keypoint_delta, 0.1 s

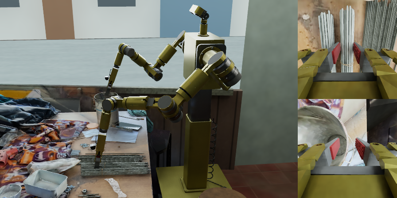R -298 724 2118, -34 94 -2, -2 1 100, 40. L -275 894 1431, -21 98 -2, -6 1 100, 33. Camera 926, 0 34 94, 100 0 0

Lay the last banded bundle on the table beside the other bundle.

R500500500500500496500500505 L497504501502501512503501488
